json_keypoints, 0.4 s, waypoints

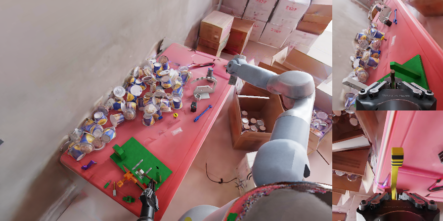R 326 -968 67, 17 -69 -70, 96 26 -3, 10. L 329 -100 110, 47 -77 -42, -59 8 -80, 9. Camera 149 61 906, 34 -50 -80, -82 -57 0
{"right": {"points": [306.1, -885.0, 150.7, 311.8, -972.0, 67.0, 340.7, -964.2, 66.2]}, "left": {"points": [272.8, -7.1, 161.1, 320.6, -98.9, 98.7, 337.6, -101.2, 121.8]}}

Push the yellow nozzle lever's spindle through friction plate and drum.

{"right": {"points": [286.7, -758.6, 226.9, 299.2, -840.9, 139.8, 318.2, -834.7, 139.0]}, "left": {"points": [272.8, -7.0, 161.2, 323.1, -99.1, 102.2, 334.9, -100.7, 118.2]}}
